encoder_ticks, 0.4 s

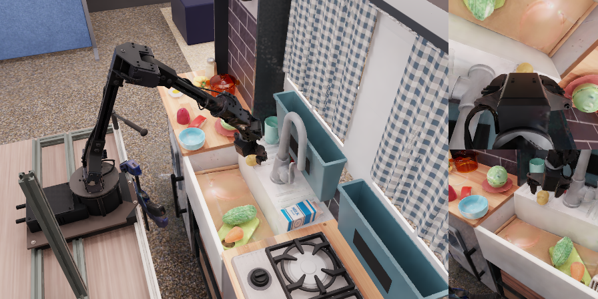R joints -3 23 18 26 35 132, 377 19 51, 28 23 -93, -44 89 9, 49. Camera 55 -650 742, 25 69 -68, 94 -34 0
2009,2313,2254,2343,2450,3548,49

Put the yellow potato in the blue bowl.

2023,2374,2236,2370,2416,3524,50
